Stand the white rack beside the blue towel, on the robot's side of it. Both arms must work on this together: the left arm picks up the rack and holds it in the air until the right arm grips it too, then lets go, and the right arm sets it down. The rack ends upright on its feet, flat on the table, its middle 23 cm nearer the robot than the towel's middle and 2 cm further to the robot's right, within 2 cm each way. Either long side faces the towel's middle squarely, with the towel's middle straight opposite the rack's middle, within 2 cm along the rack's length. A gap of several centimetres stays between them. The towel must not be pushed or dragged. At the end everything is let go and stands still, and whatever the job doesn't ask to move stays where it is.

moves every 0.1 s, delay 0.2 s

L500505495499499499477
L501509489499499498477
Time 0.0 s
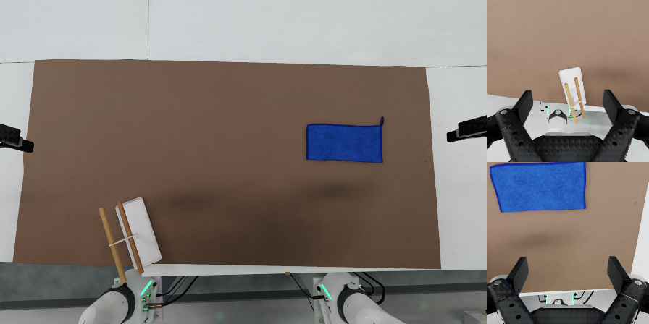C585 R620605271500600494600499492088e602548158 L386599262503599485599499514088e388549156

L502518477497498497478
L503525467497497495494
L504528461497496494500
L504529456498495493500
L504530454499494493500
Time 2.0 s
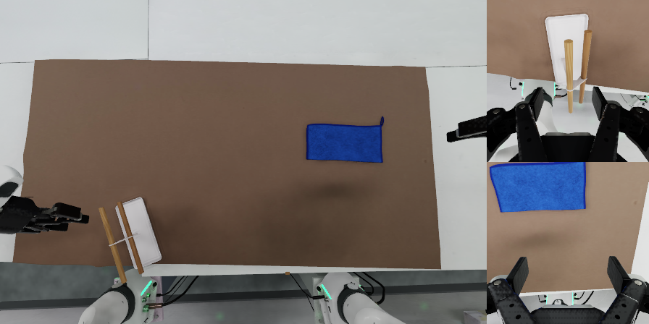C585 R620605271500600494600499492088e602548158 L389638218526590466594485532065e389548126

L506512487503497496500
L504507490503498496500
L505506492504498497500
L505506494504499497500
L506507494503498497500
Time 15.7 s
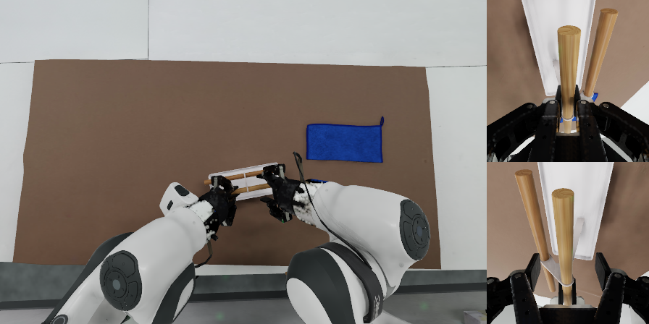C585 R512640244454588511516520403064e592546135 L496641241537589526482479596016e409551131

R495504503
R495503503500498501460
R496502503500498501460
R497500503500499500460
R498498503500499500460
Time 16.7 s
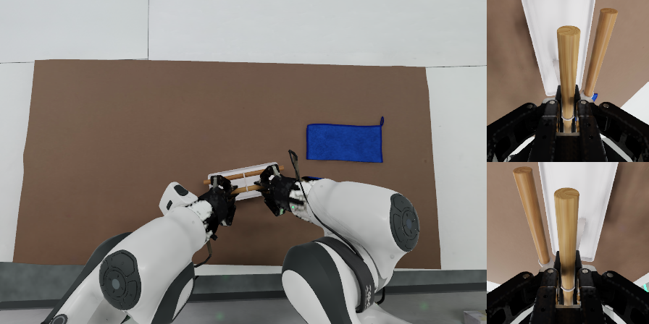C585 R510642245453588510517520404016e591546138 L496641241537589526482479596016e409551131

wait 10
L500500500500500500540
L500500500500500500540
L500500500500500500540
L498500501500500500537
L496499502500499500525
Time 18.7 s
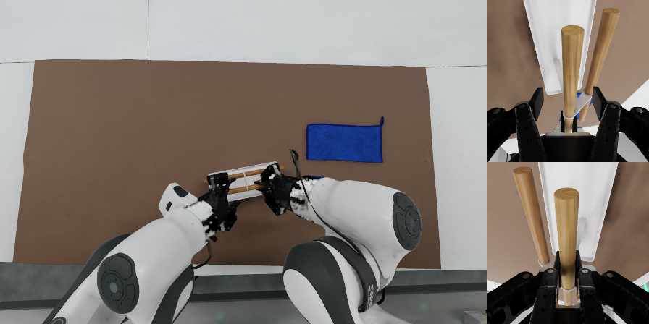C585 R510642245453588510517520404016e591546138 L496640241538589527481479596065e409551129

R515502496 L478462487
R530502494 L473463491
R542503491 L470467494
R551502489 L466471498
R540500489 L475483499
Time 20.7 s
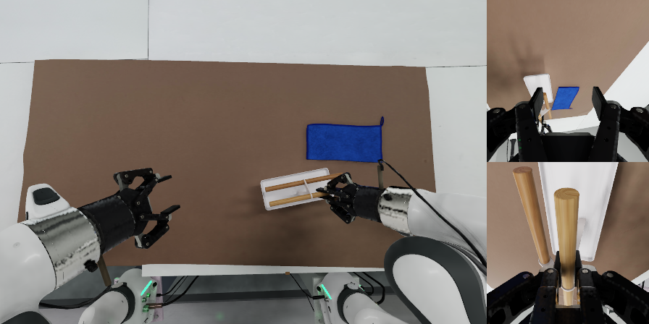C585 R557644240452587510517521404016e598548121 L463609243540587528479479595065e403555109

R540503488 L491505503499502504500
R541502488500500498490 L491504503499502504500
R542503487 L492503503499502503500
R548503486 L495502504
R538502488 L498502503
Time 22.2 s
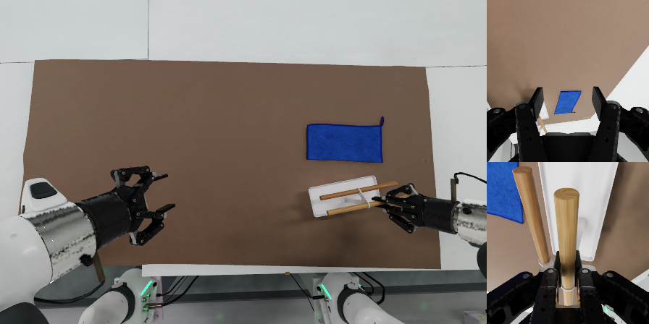C585 R599647233454588511517521404016e600549117 L460610243538589526482479596065e403554110

R542512492
R539517493
R532521495
R525522497497499498490
R519519499497499498490
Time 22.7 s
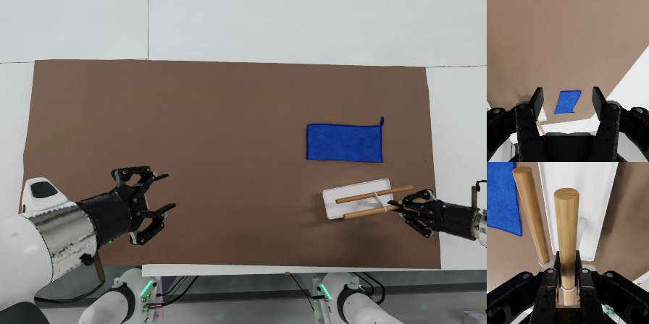C585 R612650230454588513517523404016e600548118 L460610244538589526482479596065e403554111

R515518501498500498490
R513516502
R511516501
R510516501
R508513501
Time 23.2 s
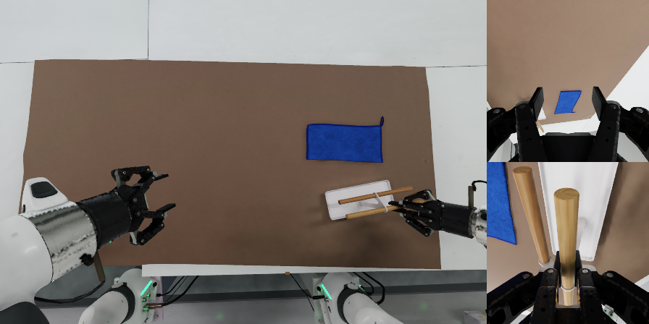C585 R616655229454588511517521404016e601547122 L460610244538589526482479596065e403554111

R507514500
R506514500
R505515500
R505513500
R504511500
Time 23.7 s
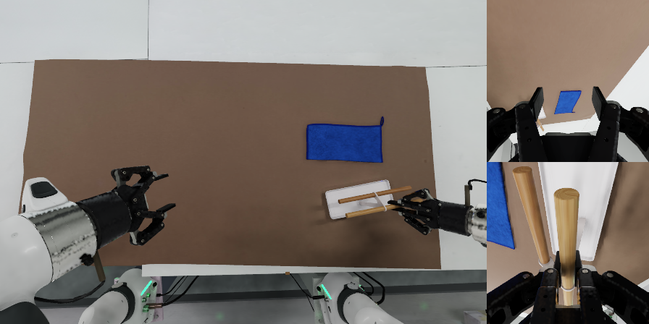C585 R617657229454588511518521404016e602547124 L460610244538589526482479596065e403554111

R503509500
R503507500
R503507500
R502506500
R502505500
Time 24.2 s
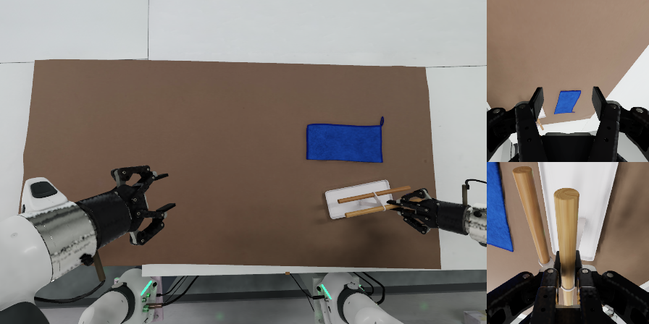C585 R617659229455589510518520404016e602547125 L460610244538589526482479596065e403554111

R501503500
hold
hold
hold
hold
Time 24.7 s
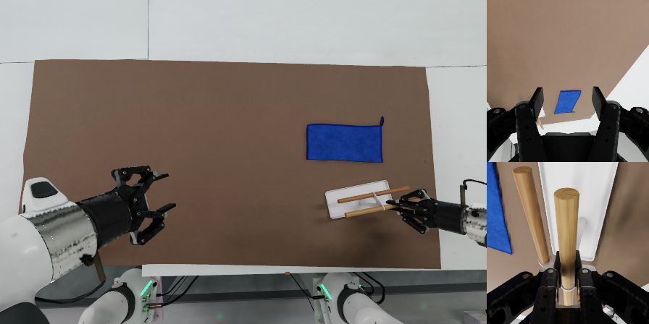C585 R618660229455589511517520404016e602547126 L460610244538589526482479596065e403554111

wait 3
R499499500500500500540
R499499500500500500540
R499498500500500500540
R500498500500499499537
R501497499500499499525
R502496499500499499512
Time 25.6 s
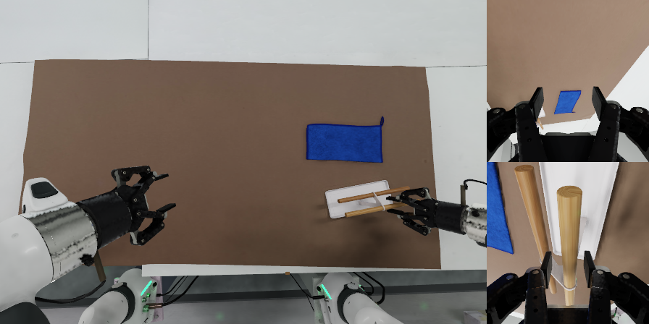C585 R618660229455588511517521404046e602547126 L460610244538589526482479596065e403554110

R506490497
R509484496
R515469493
R520456490
R522445487
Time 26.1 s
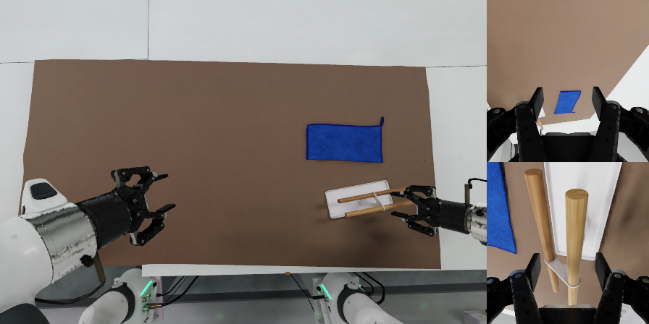C585 R619658231455588512517522404064e602547126 L460610243538589527482479596065e403554110

R522440486
R516450486497500498500
R511463487497501498500
R506481488496501498500
R505493488495501497500
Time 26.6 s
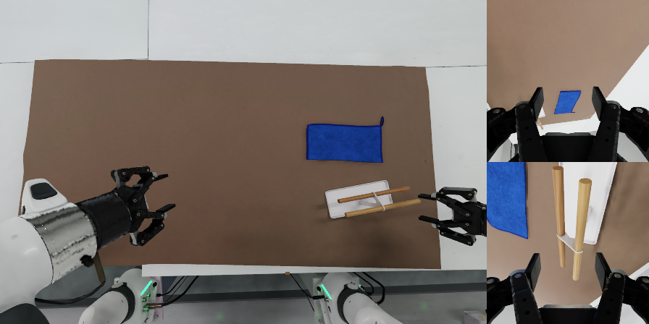C585 R625639230453587514518524405064e600547121 L460610243538589527482479596065e403554110

R505500487495501497500
R505501488495501497500
R504501488495500498500
R504501488495500498500
R503500491497500498500
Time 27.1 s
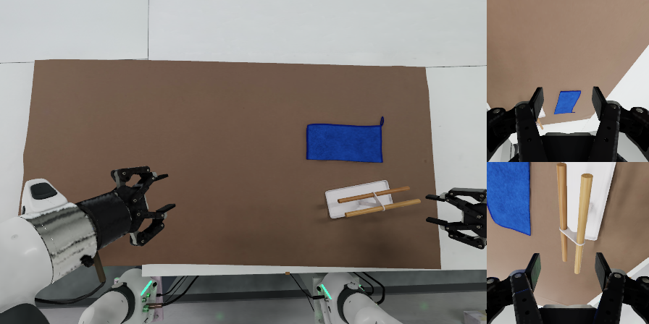C585 R625636230454588513518524405064e600548120 L460610243538589527482479596065e403554110

R502498494
R500498497
R498498499
R498499500
R498501500
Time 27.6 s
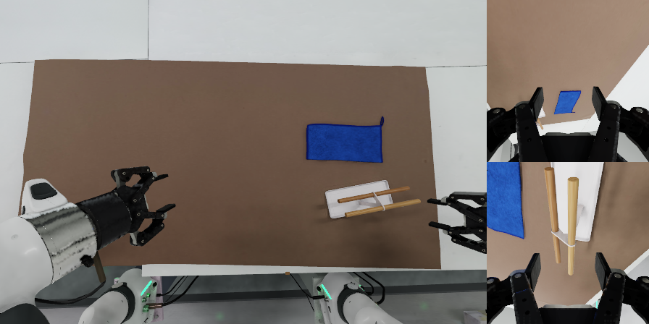C585 R627636227455589510518520404064e600548119 L460610243538589527482479596065e403554110

hold
hold
hold
hold
hold
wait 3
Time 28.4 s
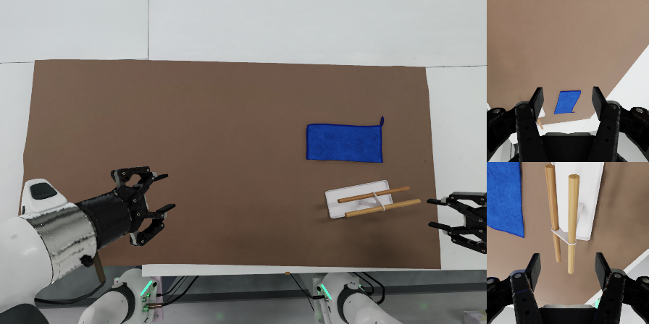C585 R626636227455589510518520404064e600548118 L460610243538589527482479596065e403554110

hold
hold
hold
hold
hold
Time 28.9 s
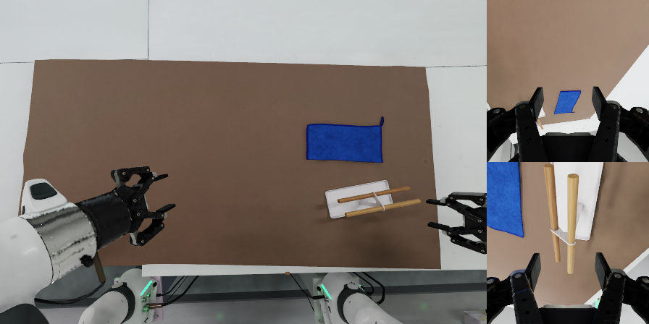C585 R626636227455589510518520404064e600548118 L460610243538589527482479596065e403554110

hold
hold
hold
hold
hold
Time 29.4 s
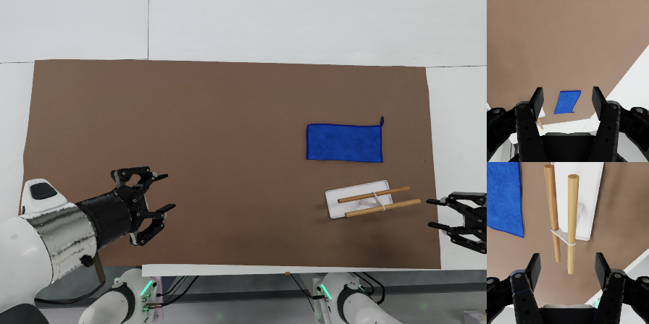C585 R626636227455589510518520404064e600548118 L460610243538589527482479596065e403554110

hold
hold
hold
hold
hold
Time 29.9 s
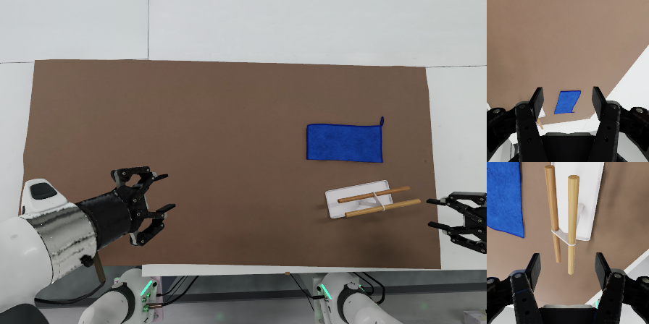C585 R626636227455589511518520404064e600548118 L460610243538589527482479596065e403554110

done
